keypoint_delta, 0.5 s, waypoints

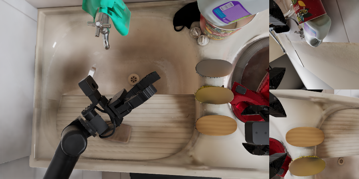R 207 749 -45, -36 93 -1, 1 2 100, 79. L -45 662 93, 82 -31 48, -5 -88 -48, 91. Camera 857, -16 98 10, 99 16 0

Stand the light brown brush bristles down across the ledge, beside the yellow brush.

R522474502504502499503499508 L500500500
